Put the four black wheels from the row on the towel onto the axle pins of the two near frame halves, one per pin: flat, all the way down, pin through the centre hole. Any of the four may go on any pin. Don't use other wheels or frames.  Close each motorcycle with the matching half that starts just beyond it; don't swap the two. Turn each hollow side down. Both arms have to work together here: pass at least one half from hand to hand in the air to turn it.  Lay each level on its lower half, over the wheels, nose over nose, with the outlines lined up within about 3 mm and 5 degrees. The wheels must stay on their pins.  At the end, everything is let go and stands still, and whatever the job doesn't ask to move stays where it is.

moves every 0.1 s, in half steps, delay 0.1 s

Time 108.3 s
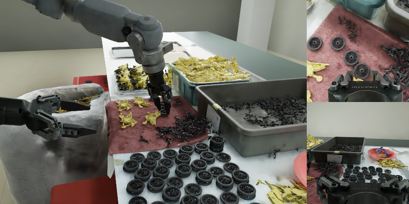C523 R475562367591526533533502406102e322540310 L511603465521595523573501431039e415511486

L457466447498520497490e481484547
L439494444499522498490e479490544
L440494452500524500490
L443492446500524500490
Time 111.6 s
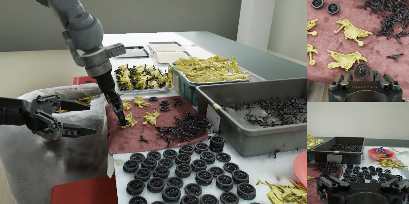C523 R475562367591526533533502406102e322540310 L477602438529595512538500407039e409502503

L497506500e504492499
Le504490499
hold
hold
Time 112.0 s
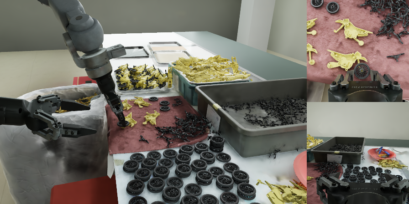C523 R475562367591526533533502406102e322540310 L477603438529595512538500407039e409501502

hold
L500506500
L500512500
L498512501
L497510502
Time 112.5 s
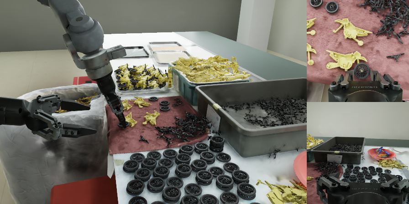C523 R475562367591526533533502406102e322540310 L477604438529595512537500407039e409502502

L500504503500500500514
L498504501500500500507
hold
hold
